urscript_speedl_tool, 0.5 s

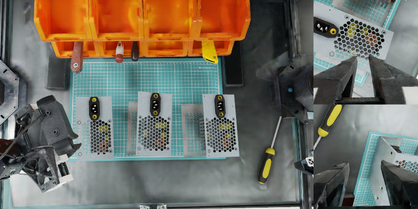R 321 574 -25, -34 93 -16, -89 -37 -27, 39. L -157 570 16, 46 88 14, 43 -8 -90, 14. Camera 806, 2 99 16, 100 -2 0

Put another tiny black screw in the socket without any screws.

speedl(in_tool([0.000, 0.000, 0.000, 0.00, 0.00, 0.00]), a=5) # right
rq_move(76) # right
speedl(in_tool([-0.115, -0.016, 0.027, 0.00, -0.32, -0.02]), a=5) # left
rq_move(197) # left
